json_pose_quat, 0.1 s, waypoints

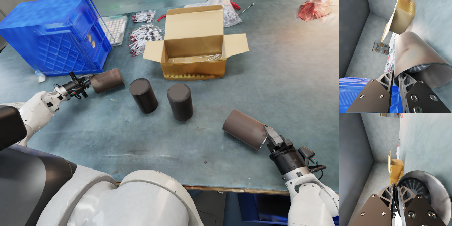R 356 -447 100, 90 44 -4, -2 -4 -100, 6. L 564 384 96, 85 -48 -23, -34 -16 -93, 6. Camera 26 -281 730, 48 26 -84, 22 -96 -18
{"right": {"position": [0.356, -0.447, 0.100], "rotation": [0.583, -0.617, 0.370, -0.377], "gripper": 0.006}, "left": {"position": [0.564, 0.384, 0.096], "rotation": [0.226, -0.495, 0.608, -0.578], "gripper": 0.006}}

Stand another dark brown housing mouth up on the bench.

{"right": {"position": [0.364, -0.435, 0.156], "rotation": [0.489, -0.715, 0.318, -0.385], "gripper": 0.000}, "left": {"position": [0.567, 0.375, 0.152], "rotation": [0.244, -0.447, 0.709, -0.489], "gripper": 0.000}}
